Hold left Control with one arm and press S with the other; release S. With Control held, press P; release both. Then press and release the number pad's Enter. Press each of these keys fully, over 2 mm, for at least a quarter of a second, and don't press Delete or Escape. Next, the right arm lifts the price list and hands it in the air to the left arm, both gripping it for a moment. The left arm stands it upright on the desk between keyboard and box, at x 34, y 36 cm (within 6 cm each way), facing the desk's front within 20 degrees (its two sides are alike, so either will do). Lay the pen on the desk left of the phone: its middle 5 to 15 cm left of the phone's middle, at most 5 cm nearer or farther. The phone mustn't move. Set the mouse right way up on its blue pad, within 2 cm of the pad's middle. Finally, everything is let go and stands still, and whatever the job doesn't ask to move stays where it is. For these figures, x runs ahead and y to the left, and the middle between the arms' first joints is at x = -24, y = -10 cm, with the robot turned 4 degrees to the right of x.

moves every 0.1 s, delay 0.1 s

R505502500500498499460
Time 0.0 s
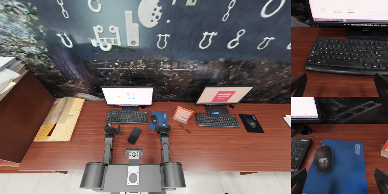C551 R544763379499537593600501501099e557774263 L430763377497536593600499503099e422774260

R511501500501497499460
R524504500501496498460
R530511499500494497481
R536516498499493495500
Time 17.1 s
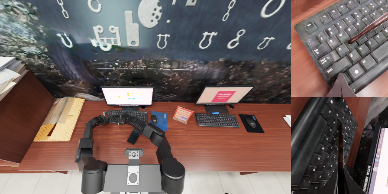C551 R439777406439555557470417547007e534733343 L406788402540573555580501440000e381745300

R501509495 L503510493
R501507495 L503510493
R501501496 L503510493
R501494497 L503510493
R504486499e509490507 L503510493
R508482501e514488507 L504510493
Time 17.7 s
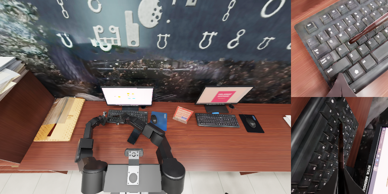C551 R440777406440557556469419549007e535732343 L406788402540573555580501440000e381745300

R517480504503498499494 L503510493
R520481502 L504510493
R526489499 L503510493
R530491499 L503510493
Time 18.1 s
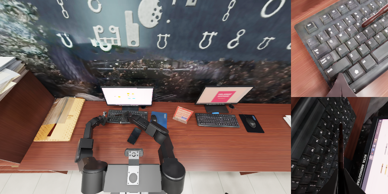C551 R449772408441557557467419548007e544729345 L406788402540573555580501440000e381745300

R532492499 L503510493
R532493498 L503510493
R530493497 L503510493
R528494497 L503510493
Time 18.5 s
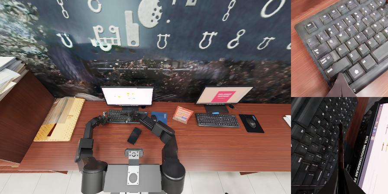C551 R464770410441557557467419548007e556729344 L406788402540573555580501440000e381745300

R517495496 L503510493
R513496496 L503510493
R510496495 L503510493
R512497496 L503510493
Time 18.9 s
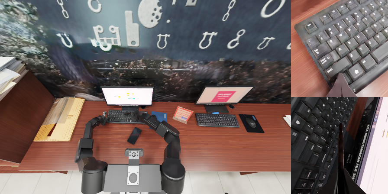C551 R471769410441557557467418547007e563728342 L406788402540573555580501440000e381745300

R512498497 L503510493
R507499496 L503510493
R504500495 L503510493
R504500495 L503510493
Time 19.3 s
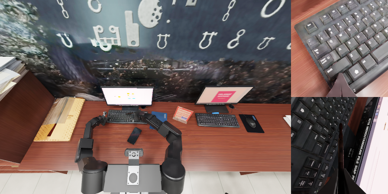C551 R476770411441557557467418547007e566727341 L406788402540573555580501440000e381745300

R505500495 L503510493
R503501495 L503510493
R500503495 L503510493
R498505494 L503510493
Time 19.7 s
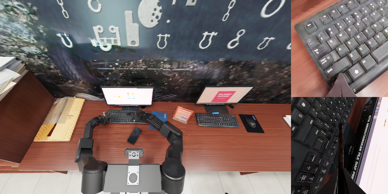C551 R477769411440556557468418547007e568727341 L406788402540573555580501440000e381745300

R499506494 L503510493
R499506494 L503510493
R499505495 L503510493
R499504495 L503510493
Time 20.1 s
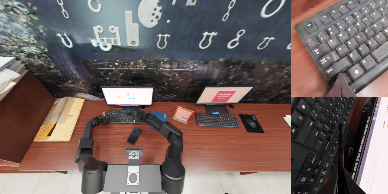C551 R477770411440556557468418547007e568727341 L406788402540573555580501440000e381745300

R499504495 L503510493
R499504495 L503510493
R499503496 L503510493
R500501497 L503510493
R499500498 L503510493
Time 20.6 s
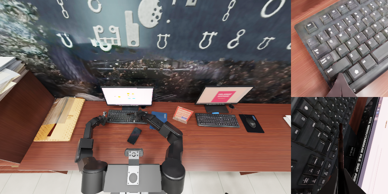C551 R477771410440556557468418548007e568728340 L406788402540573555580501440000e381745300

R499500498 L503510493
L503510493
L503510493
L503510493
L503510493
R500503499 L503510493
R499505498 L503510493
R499509498 L503510493
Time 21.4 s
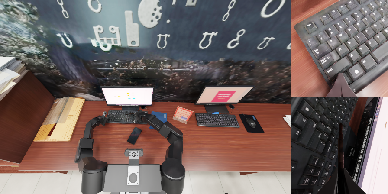C551 R477771410439556557468418547007e568728340 L406788402540573555580501440000e381745300

R499511498 L503510493
R499514498 L503510493
R499515498 L503510493
R501517498 L503510493
